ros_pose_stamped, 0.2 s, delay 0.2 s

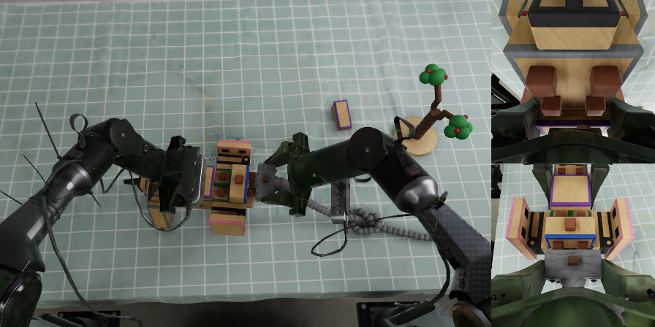R 252 -65 155, 8 64 -76, 99 -11 1, 63. L 264 73 108, -5 -51 -86, 99 -11 0, 63. Camera 3 -12 856, 38 -1 -93, -3 -100 0
right_pose: {position: {x: 0.2521, y: -0.0655, z: 0.1551}, orientation: {x: -0.700, y: -0.626, z: -0.259, w: 0.225}}
right_gripper: {position: 0.0633}
left_pose: {position: {x: 0.2642, y: 0.0730, z: 0.1081}, orientation: {x: 0.718, y: 0.643, z: -0.198, w: 0.180}}
left_gripper: {position: 0.0632}

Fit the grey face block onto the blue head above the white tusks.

right_pose: {position: {x: 0.2489, y: -0.0568, z: 0.1529}, orientation: {x: -0.697, y: -0.626, z: -0.259, w: 0.234}}
right_gripper: {position: 0.0219}
left_pose: {position: {x: 0.2587, y: 0.0798, z: 0.0901}, orientation: {x: 0.724, y: 0.644, z: -0.198, w: 0.152}}
left_gripper: {position: 0.0223}
